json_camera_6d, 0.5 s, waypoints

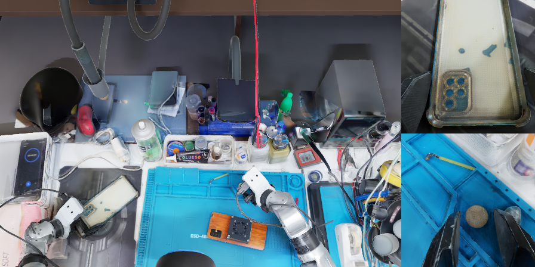R 128 155 1062, -49 -17 85, 72 -62 29, 30. L -311 230 1041, 61 -19 77, 65 67 -36, 81. Camera 1043, -2 -45 -89
{"right": {"position": [0.128, 0.155, 1.062], "rotation": [-0.480, -0.762, -0.434, 0.724, -0.624, 0.294], "gripper": 0.030}, "left": {"position": [-0.311, 0.230, 1.041], "rotation": [0.447, -0.719, -0.532, 0.651, 0.669, -0.358], "gripper": 0.081}}

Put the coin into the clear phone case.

{"right": {"position": [0.128, 0.160, 1.073], "rotation": [-0.489, -0.757, -0.434, 0.721, -0.630, 0.287], "gripper": 0.029}, "left": {"position": [-0.311, 0.230, 1.041], "rotation": [0.443, -0.726, -0.527, 0.655, 0.663, -0.363], "gripper": 0.041}}
